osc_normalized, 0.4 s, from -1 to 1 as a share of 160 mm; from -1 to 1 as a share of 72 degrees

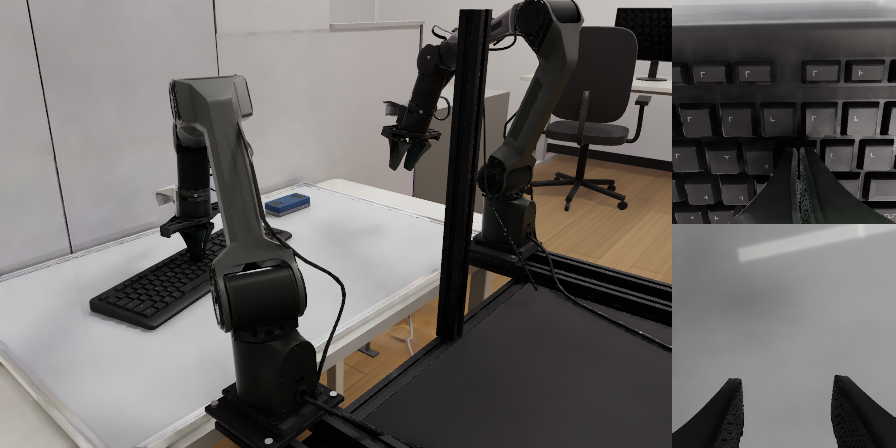R 242 -318 160, 25 13 -96, -17 -97 -18, 39. L 410 109 43, 3 4 -100, 25 -97 -3, 0. Camera -427 667 480, 61 -70 -36, -75 -66 0

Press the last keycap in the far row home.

[0.000, 0.000, 0.000, 0.000, 0.000, 0.000, 0.20, 0.001, -0.004, 0.198, -0.006, -0.057, 0.003, 0.20]
